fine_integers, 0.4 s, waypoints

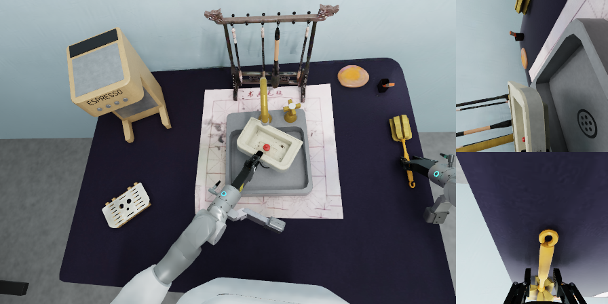R 437 -438 19, 56 4 -83, -8 100 0, 29. L 402 35 119, 83 -46 -31, -27 15 -95, 23. Camera 156 -4 860, 33 17 -93, 7 -99 -16
43701,-43794,1851,-1077,25428,267,2948,40191,3517,11938,-10893,18498,-13427,2345

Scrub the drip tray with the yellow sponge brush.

43932,-43562,1421,-993,25441,248,0,40192,3502,11928,-10901,18497,-13431,0
